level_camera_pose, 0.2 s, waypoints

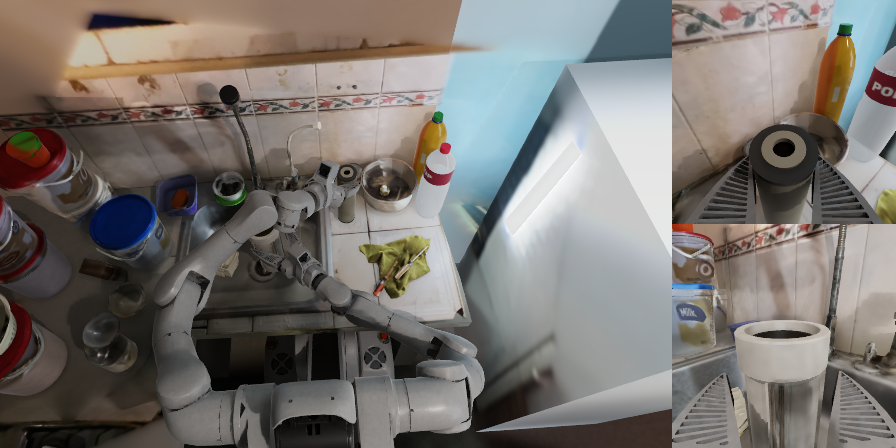R -245 1161 654, -70 17 70, 71 0 71, 119. L 12 1002 769, 43 57 70, 85 1 -53, 68. Camera 1230, -2 85 52, 100 2 0
R439790414430517570571500571119 L503750442543557570585501447068

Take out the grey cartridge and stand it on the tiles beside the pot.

R441789412430518570571500571120 L504752442543556570585500448052
